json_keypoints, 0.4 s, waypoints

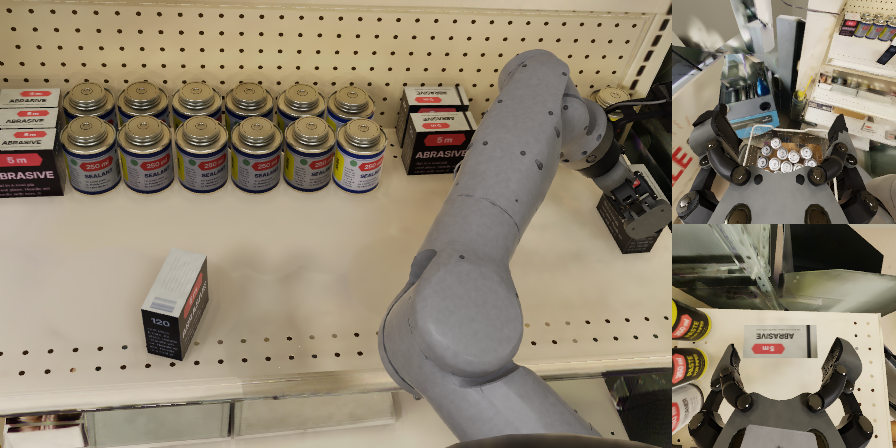R 221 -703 67, -51 -57 -64, -74 67 0, 119. L 360 444 180, 88 -38 -27, -40 -92 0, 121. Camera 145 136 706, 38 -59 -72, -78 -62 9
{"right": {"points": [282.2, -634.8, 144.0, 272.5, -749.4, 66.7, 169.4, -656.8, 66.6]}, "left": {"points": [253.7, 489.6, 213.1, 331.9, 379.3, 180.6, 387.5, 508.5, 180.2]}}

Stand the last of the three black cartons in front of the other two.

{"right": {"points": [287.0, -629.9, 125.4, 276.2, -743.6, 48.4, 175.1, -653.7, 48.7]}}
